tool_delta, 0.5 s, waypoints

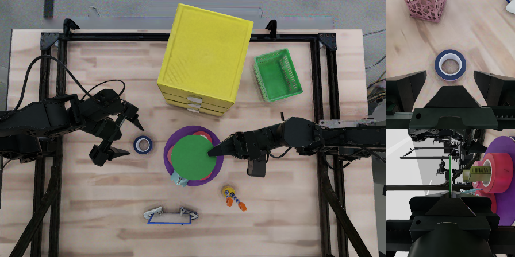R 55 515 -17, -97 0 -25, 0 100 0, 4. L -171 647 14, 53 79 -31, -50 -1 -86, 79. Camera 699, 2 100 8, 100 -2 0

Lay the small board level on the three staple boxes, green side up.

R499525499500500500496 L505498500500502500501
